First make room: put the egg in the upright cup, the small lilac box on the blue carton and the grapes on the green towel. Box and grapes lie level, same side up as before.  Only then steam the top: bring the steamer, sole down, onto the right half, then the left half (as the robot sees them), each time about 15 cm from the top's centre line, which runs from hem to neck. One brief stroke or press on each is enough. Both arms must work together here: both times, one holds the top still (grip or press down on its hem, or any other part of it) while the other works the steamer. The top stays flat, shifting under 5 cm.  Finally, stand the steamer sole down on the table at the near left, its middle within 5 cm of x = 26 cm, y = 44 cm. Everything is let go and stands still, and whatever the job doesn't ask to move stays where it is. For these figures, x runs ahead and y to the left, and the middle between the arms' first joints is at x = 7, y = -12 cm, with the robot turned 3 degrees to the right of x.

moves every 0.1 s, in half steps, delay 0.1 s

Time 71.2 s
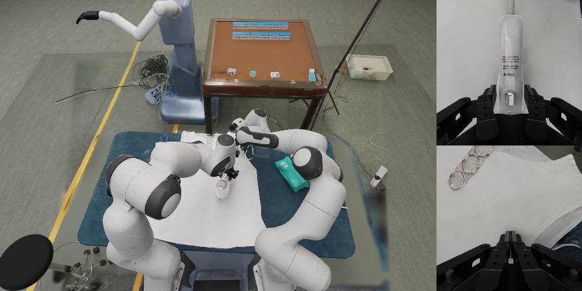C556 R516799443461592497568531567001e587689350 L502778384500600498594500465039e447641314

R497514507 L418474506
R497514507 L419474508503496498490
R497514507 L411472513505496497490
R499514506 L428472511505496497490
R498514504 L422472513508496497490
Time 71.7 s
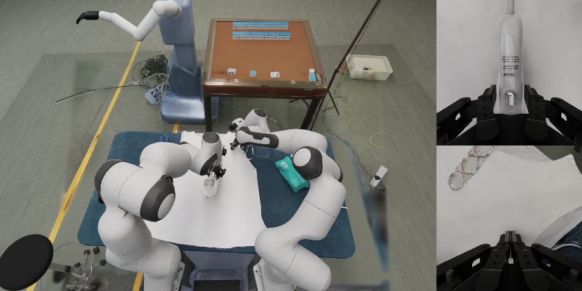C556 R515799443461592497568531567001e587689350 L485778387498600497594500465039e443639310

R498514504 L421472514508496497490
R498514504 L410472516507496496490
R498514504 L428472514507496496490
R498514504 L424474516508494494490
R498514504 L423474517508496494490
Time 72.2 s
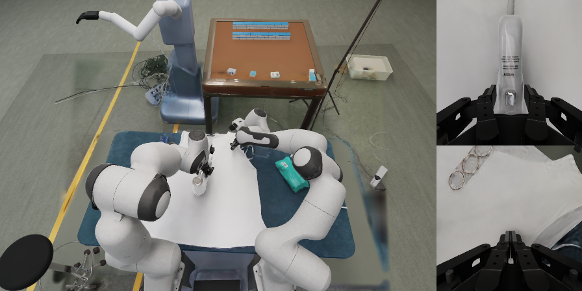C556 R515799443461592497568531567001e587689350 L471777389498600496594500465039e440638309

R498514504 L414474518508496494490
R498514504 L431474515508496497490
R498514504 L424474516508496497490
R498514504 L423474517508496497490
R498514504 L412474520508496497490
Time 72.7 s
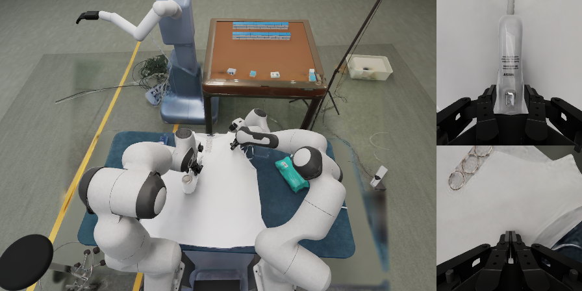C556 R515799443461592497568531567001e587689350 L457777392499600496594500465039e437638308

R498514504 L429474516508496497490
R498514504 L424480516508496497490
R498514504 L429484516509496496490
R498514504 L427486517509496496490
R498514504 L447486514508496497490
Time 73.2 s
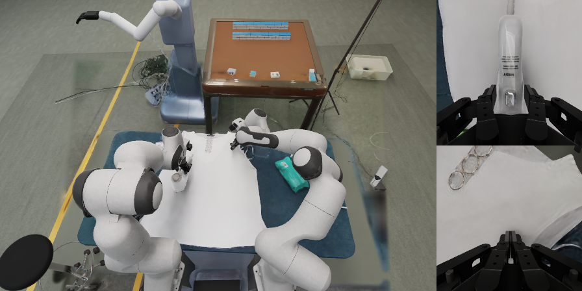C556 R515799443461592497568531567001e587689350 L443777394499600497594500465039e434638309

R498514504 L464500511508496497490
R498514504 L482512509508496497490
R498514504 L491518511508496497490
R498514504 L494520509506496498490
R498514504 L492518510506496498490
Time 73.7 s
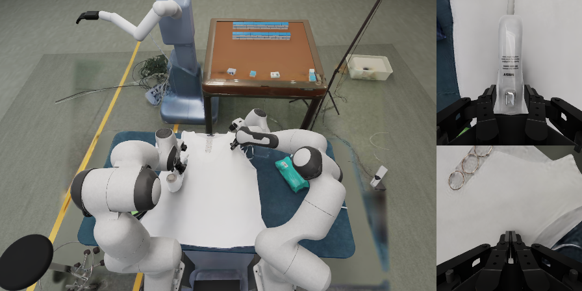C556 R515799443461592497567531567001e587689350 L439781394499600497594500466039e433639311

R498514504 L492508513506496498490
R498514504 L492504513508496497490
R498514504 L492502513508496497490
R498514504 L493500514508496497490
R498514504 L492504513506496498490
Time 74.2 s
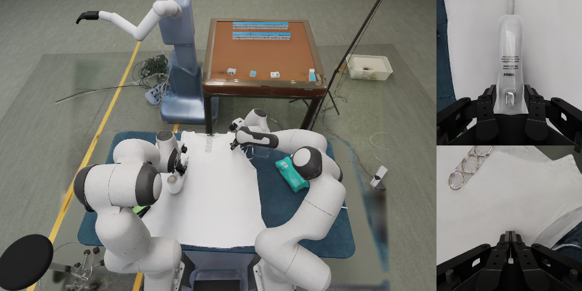C556 R515799443461592497567531567001e587689350 L439784394500600497594499466039e433640314

R498514504 L492506513506496498490
R498514504 L492508513506496498490
R498514504 L492508513506496498490
R498514504 L492508513506496498490
R498514504 L492506513506496498490
R498514504 L492506513506496498490
R498514504 L492506510506496498490
R499514503 L493506507
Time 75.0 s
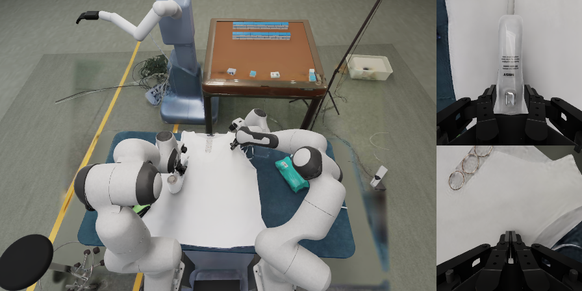C556 R515799443461592497567531567001e587689350 L439785395500600498594500466039e433640314

R499514503 L494506506
R499514503 L494506506
R499514503 L494504506
R499514503 L494478506
R499514503 L494452506
R499514503 L488422503504508499490
R499514503 L483396499503518498490
R499514503 L480374494502524499490
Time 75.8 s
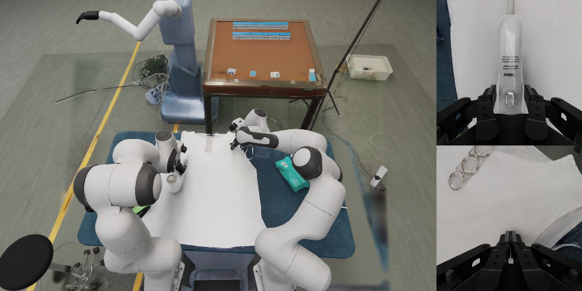C556 R515799443461592497567531567001e587689350 L438783395500600499593500463039e433639312

R499490503 L453364476503534498490
R499464503 L428364459503542498490
R504440499500498500540 L412392446503540498490
R508416494500498500540 L407420435503534498490
R514398486497498499540 L412446431503530498490
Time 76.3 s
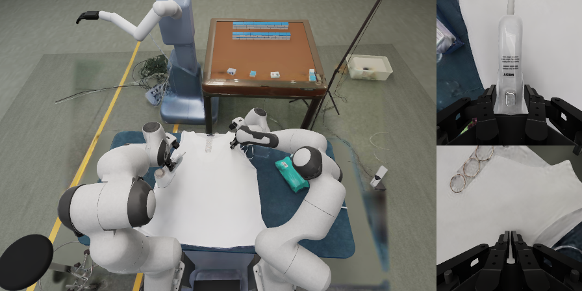C556 R515796445460592499567530568014e587688349 L425764392499600499580500441039e431635297

R518410476494498499540 L440464441502522499490
R526412464494498499540 L441470443502522499490
R531416453493498500540 L438472445502522499490
R534414446493498500540 L425470444503526501490
R532428447493496500535 L434470450503520501490
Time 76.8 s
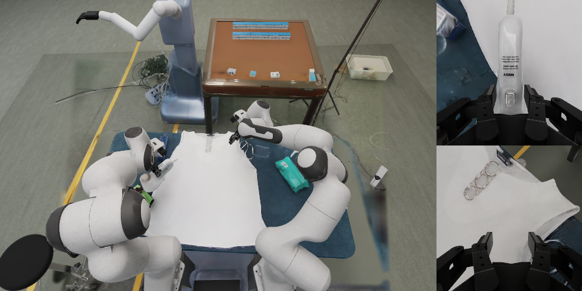C556 R518782446460592500568529567060e589681345 L413763383501600498570498429039e430634288

R528438448493496497525 L430468448503520501490
R522446450493496497516 L430468445503522501490
R519450449493496500507 L424470440504524502490
R514456452493496500500 L439470447504520502490
R512466456493496500500 L439472444504520502490
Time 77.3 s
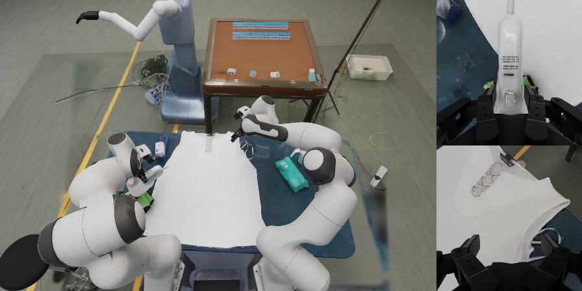C556 R522774444460592500568529567085e591676341 L399762375501600498560498420039e428634283

R510476460494496499500 L439472440503522501490
R506484462493494500500 L433472434503526501490
R505486463493496500500 L444472444503520501490
R503484465493496500500 L444472441506522501490
R504484466493496500500 L444474436506524501490
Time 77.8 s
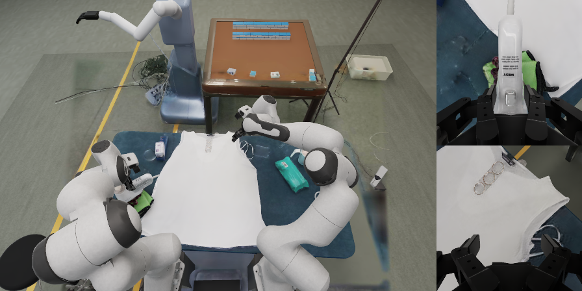C556 R522773443460592500568529567085e591674340 L387762366501600498549498413039e427634277

R504484466494496499500 L439476430504526502490
R504484466494496499500 L451476441503520501490
R504484466494496499500 L454476437504522499490
R505484468494496499500 L453476433504524499490
R505484468494496499500 L446478425506528501490
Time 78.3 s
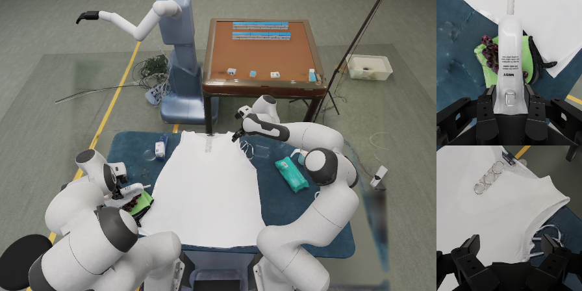C556 R522773443460592500568530567085e591674340 L377762357501600498536498407039e427635272

R506484472494496499500 L458478437506522501490
R505486475 L459478434506522501490
R503488476 L462478432504524499490
R502490477 L455480424503528501490
R503490479 L465480437504522502490
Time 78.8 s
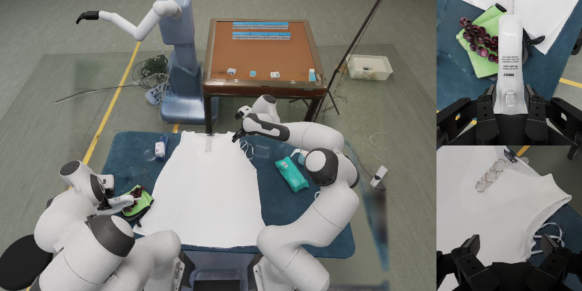C556 R522772442461592499567530568085e591673339 L367762345501600498522498402039e427636267

R503490479 L463482436506522501490
R503488479 L463486433506524501490
R503488479 L456488426506526501490
R503488479 L465488439506520501490
R503488479 L471510449506524501490
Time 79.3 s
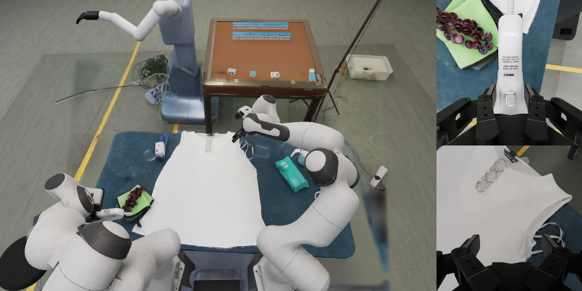C556 R522772441461592499567530568085e591673339 L356763330501600498506498400039e427636263

R503490479 L476532460506530501490
R503490483 L478548467506534501490
R504494488 L484564479504528502490
R502496492 L489568495502522503490
R500498493 L494562506502518503490
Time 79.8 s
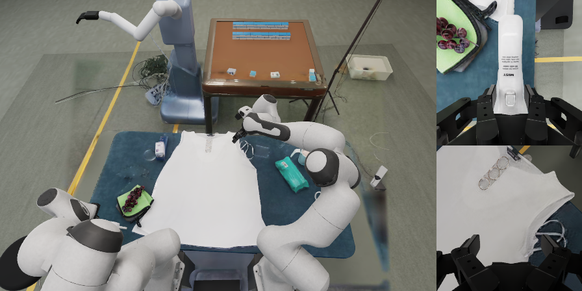C556 R523771440461592497567531568085e591672338 L353772323502600500489500401039e424636265

R500498493 L496542512501512504490
R500498493 L496532512502506503490
R501498494 L494526513
R501498494 L497516514
R501498494 L499514513507500500490
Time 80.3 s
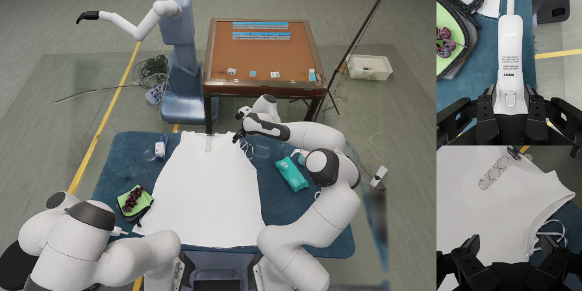C556 R523771439461592497567531568085e591672338 L353780322500600497483497401039e419635275

R501498494 L500514514506498498490
R501498494 L500508514507498500490
R501496494 L500510514506498501490
R501496497 L500510514506498501490
L500508514507498500490
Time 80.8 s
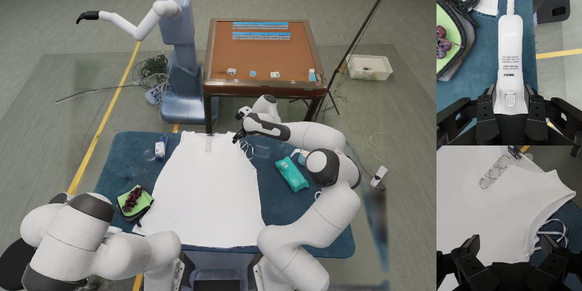C556 R523771439461592497567531568085e591672338 L353782322500600497483497402039e417635279

L502510513507498500490
L502512513507498500490
L502510513506498501490
L502506513506498501490
L500500512506498501490
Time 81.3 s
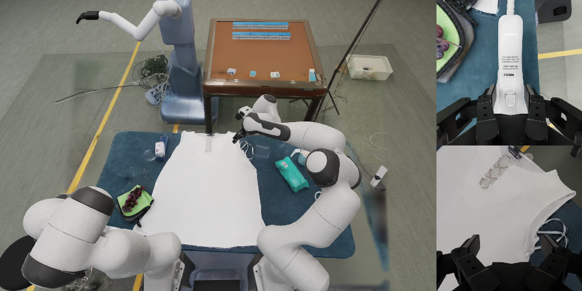C556 R523770439461592497567531568085e591671338 L353785323500600498483498402039e415636283

L502500511504498499490
L501498509
L502498511
L502498511
L502498511
L502498511
L502498511
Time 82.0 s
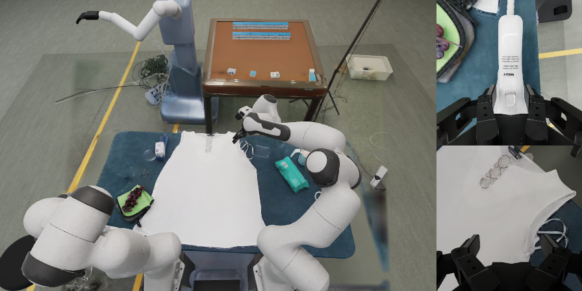C556 R523770439461592497567531568085e591671338 L352785323500600498483498402039e415636283

L501498509
L501498509
L499498506
hold
hold
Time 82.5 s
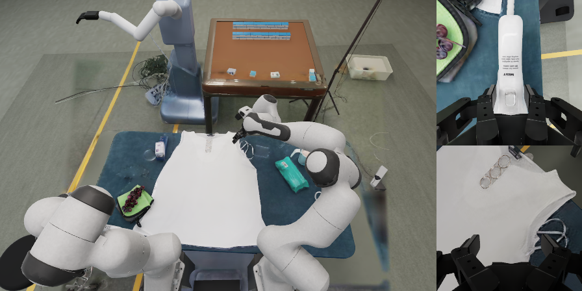C556 R523770439461592497567531568085e591671338 L353785324501600499483499401039e415636283

hold
L498498501503498501540
L498498501503498501540
L498498501503500501540
L503500501500500500538
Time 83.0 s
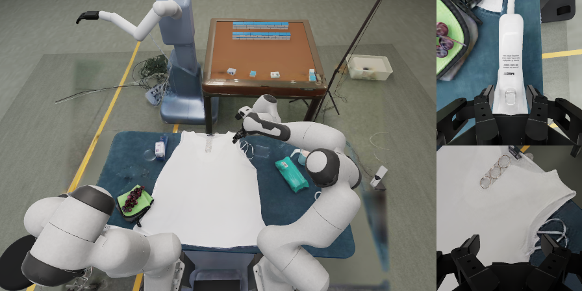C556 R523770439461592497567531568085e591671338 L352785324500600500484500401051e415636283

L504500499500500500529
L504500499500500500520
L504500499500500500511
L505500497
L505502497
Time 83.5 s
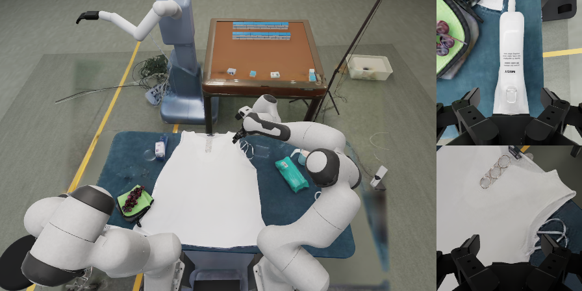C556 R523770439461592497567531568085e591671338 L352785325499600500483500401085e415636283

L507502496
L507502496
L507502496
L507502496
L507502496
L507502496
L507482496
L505462497
L506428498
L506398501
L501378504
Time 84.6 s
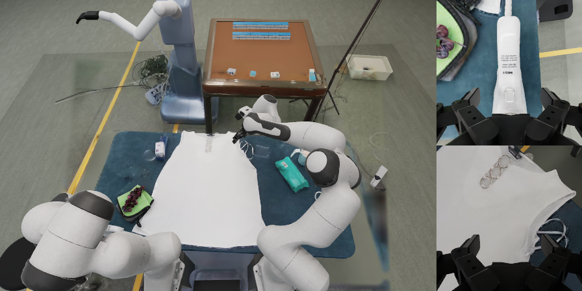C556 R523770439461592497567531568085e591671338 L353782324500600498482498402085e417636278

L498370501504496499500
L499384498
L501402494
L503434493
L502460492497496502500
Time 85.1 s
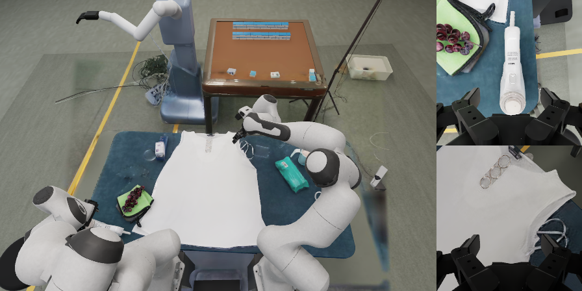C556 R523770439461592497567531568085e591671338 L353762325501600502482503402085e427638258

L501478490495496503500
L500488488492496503500
L498490489492496503500
L498490489494496502500
L498490489494496502500
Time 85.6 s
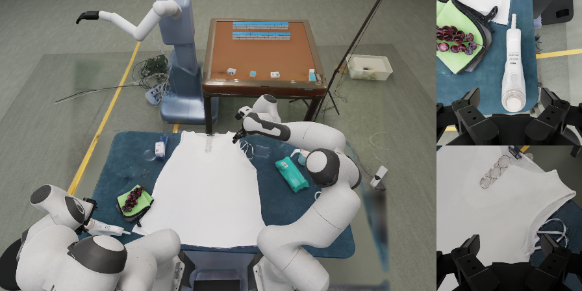C556 R523770439461592497567531568085e591671338 L353761326501600503482503402085e428639255

L497492488494496502500
L497490488494496502500
L497490488494496502500
L497490488494496502500
L497490488494496502500
L498490489494496502500
L496490491495498503500
L497492495
L498494497
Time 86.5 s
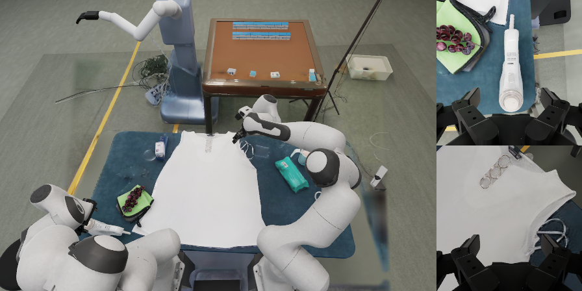C556 R523770439461592497567531568085e591671338 L353760325501600501483501401085e429639255

L499494498
L501494497
L501494497
L501494497
L501494497
L501496497
L499496498
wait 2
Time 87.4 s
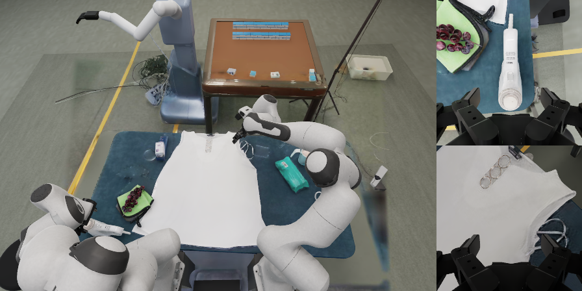C556 R523770439461592497567531568085e591671338 L353760324500600500484500401085e429639255

hold
hold
hold
hold
hold
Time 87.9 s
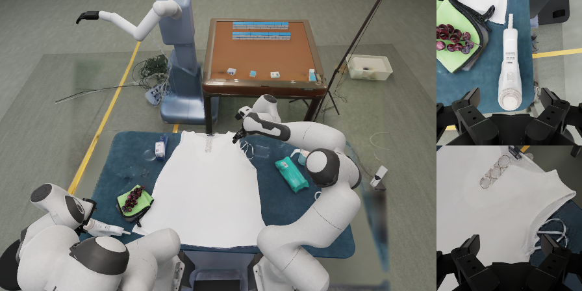C556 R523770439461592497567531568085e591671338 L353760324500600500484500401085e429639255

hold
hold
hold
hold
hold
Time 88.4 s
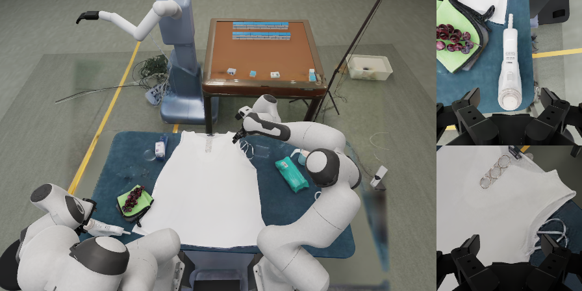C556 R523770439461592497567531568085e591671338 L353760324500600500484500401085e430639255

done
